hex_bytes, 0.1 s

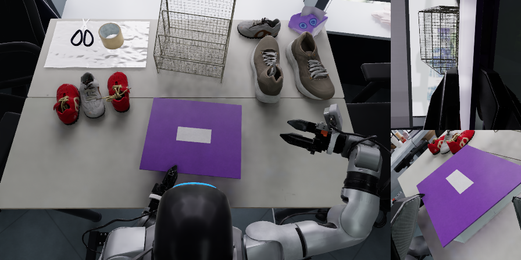R 250 621 285, -86 27 42, 50 53 68, 77. L -51 771 218, 39 6 92, 1 100 -6, 13. Camera 851, 1 91 41, 100 -1 0

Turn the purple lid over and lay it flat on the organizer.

80080080080080080006F7E87CC7987EE7FC801DAE
